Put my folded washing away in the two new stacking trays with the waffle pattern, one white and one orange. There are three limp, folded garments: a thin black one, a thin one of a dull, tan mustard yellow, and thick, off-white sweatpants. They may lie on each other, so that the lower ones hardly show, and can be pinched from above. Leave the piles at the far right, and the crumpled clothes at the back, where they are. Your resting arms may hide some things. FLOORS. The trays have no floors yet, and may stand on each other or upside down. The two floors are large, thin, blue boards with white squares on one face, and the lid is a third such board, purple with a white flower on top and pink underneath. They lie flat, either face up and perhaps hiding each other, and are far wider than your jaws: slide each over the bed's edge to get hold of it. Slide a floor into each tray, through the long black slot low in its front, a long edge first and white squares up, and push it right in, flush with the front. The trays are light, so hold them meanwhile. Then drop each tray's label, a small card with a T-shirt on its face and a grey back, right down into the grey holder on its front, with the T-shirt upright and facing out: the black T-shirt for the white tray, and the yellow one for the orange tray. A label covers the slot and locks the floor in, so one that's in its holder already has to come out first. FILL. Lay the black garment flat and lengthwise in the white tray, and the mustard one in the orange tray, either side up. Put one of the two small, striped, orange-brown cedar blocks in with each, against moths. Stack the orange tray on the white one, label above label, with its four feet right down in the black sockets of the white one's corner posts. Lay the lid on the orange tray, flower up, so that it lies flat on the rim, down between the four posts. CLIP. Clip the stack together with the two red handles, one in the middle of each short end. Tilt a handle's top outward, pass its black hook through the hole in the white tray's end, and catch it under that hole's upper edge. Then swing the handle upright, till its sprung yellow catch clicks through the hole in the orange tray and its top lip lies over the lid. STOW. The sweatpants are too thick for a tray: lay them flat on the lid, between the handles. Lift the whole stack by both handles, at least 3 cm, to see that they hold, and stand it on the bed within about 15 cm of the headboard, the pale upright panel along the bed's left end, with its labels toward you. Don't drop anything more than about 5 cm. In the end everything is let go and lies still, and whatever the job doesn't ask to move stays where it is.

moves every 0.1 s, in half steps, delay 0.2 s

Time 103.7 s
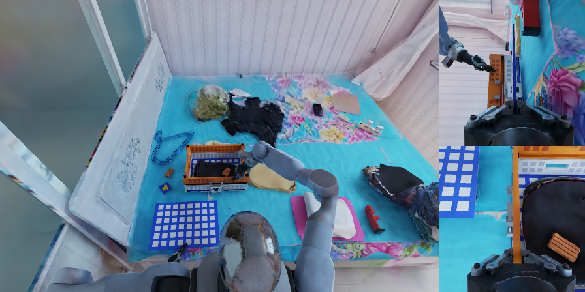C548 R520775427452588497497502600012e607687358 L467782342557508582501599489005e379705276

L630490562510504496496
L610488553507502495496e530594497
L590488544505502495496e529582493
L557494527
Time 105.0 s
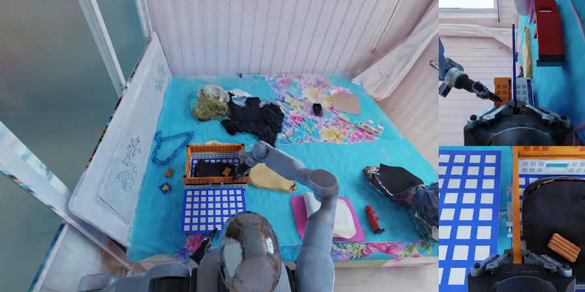C548 R520775427452588497497502600012e607687358 L500781357559502580502600496005e386730277

hold
L511496514
L519492527
L516490536
L510494537
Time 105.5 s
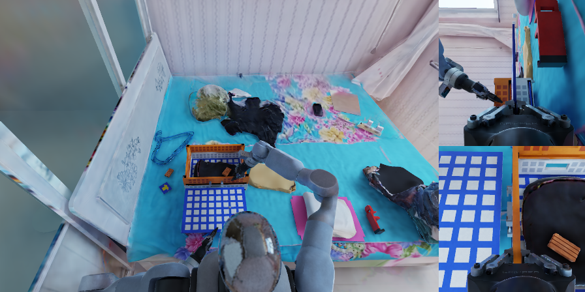C548 R520775427452588497497502600012e607687358 L502781359559502580502600496005e387731278

L502500538e508516497
L499502541e509516492
L495504554
L495502568
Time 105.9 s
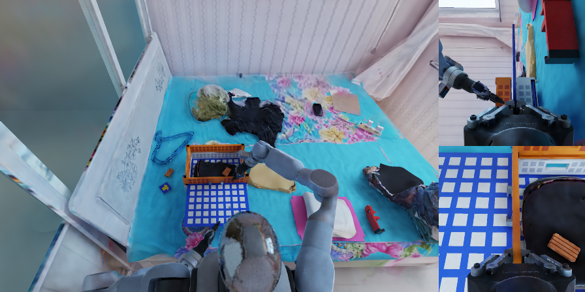C548 R520775427452588497497502600012e607687358 L503780367560501580503600496005e389734279

L497500557
L495500556
L497500565
L495500568
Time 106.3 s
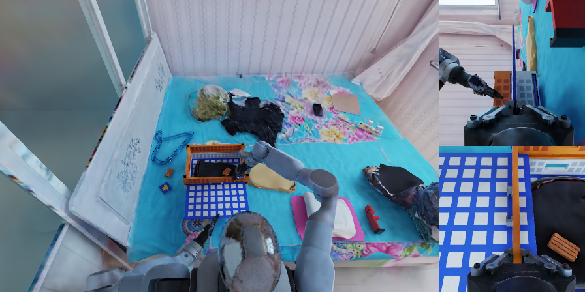C548 R520775427452588497497502600012e607687358 L503780378560501580503600496005e390737282

L495500568e517522515
L494502572e519524517
L493500566
L495500566
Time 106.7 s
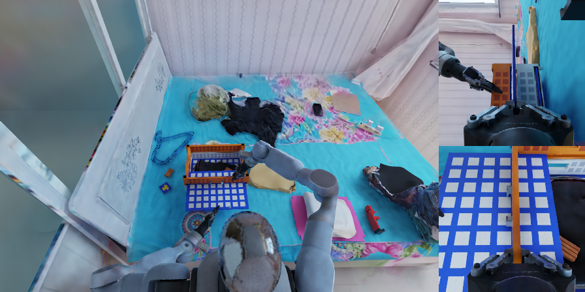C548 R520775427453588497497502600012e607687358 L503780392560501580503600496005e393741286

L494502574
L493500568
L493500570
L494500572
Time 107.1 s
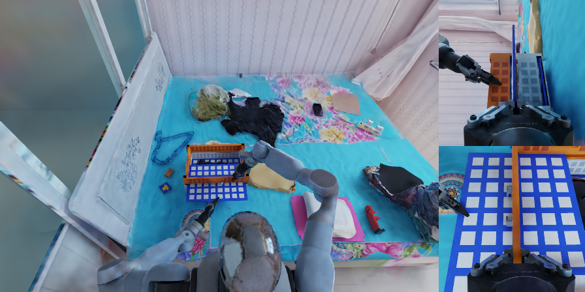C548 R520775427453588497497502600012e607687358 L502780405560501580503600496005e397745291

L494500562
L495500554
L495500556
L496500537502498500514
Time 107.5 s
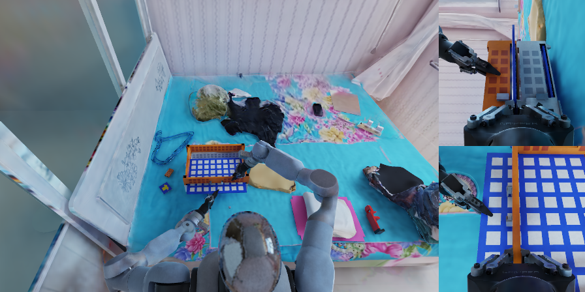C548 R520775427453588497498502600012e607687358 L502780417560501580503600496005e400747297

L496500515502498500513
L496502503500500500511
L496504501
L496504501
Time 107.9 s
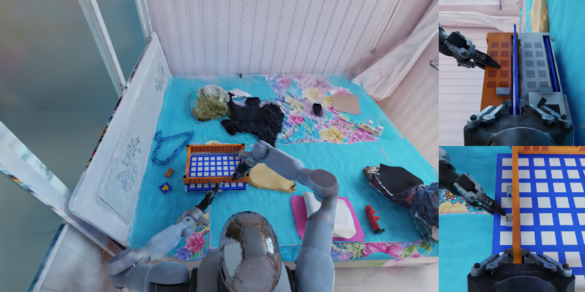C548 R520775427453588497498502600012e607687358 L502780421559500580503600497016e402748299

L496504499
L496504499
L479504483
L466504469
L460506466
L478504479
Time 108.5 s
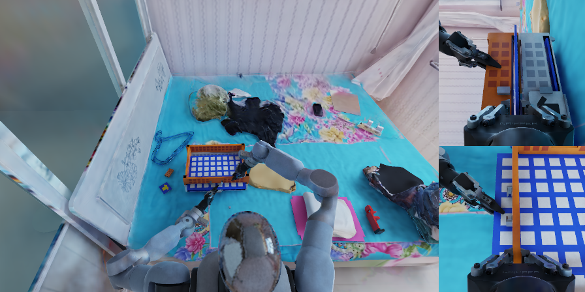C548 R520775427453588497498502600012e607687358 L498780418559500580503600497017e400747297

L483502483
L481500481
L479502481
L483502485
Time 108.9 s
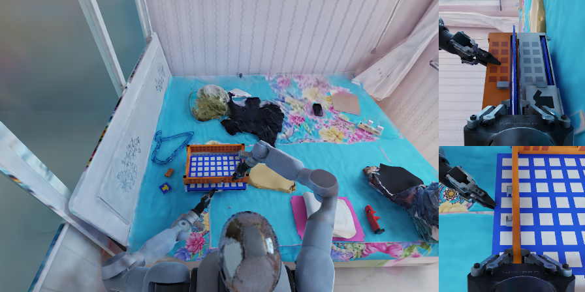C548 R520775427453588497498502600012e607687358 L494780415559500580503600497017e397744294

L486502486
L484502488
L484502488
L486500488
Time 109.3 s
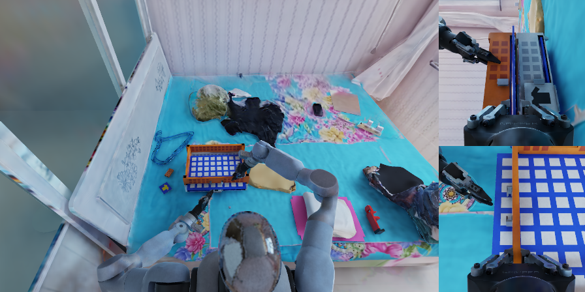C548 R520775427453588497498502600012e607687358 L492781413560500580503600497017e395743292

L490502489
L493500495500500500489
L495500497500500500489
L496500499500500502494
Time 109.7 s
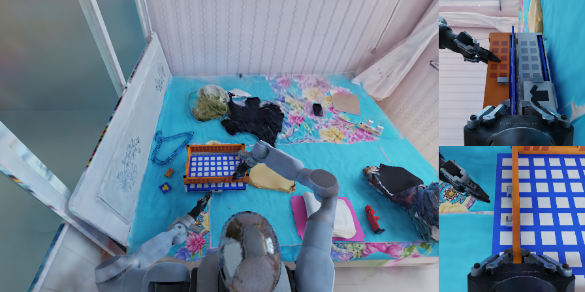C548 R520775427453588497498502600012e607687358 L491781411560500580503600497009e394741291

L496500499
L496500499
L496502499e501504492
Le503506491
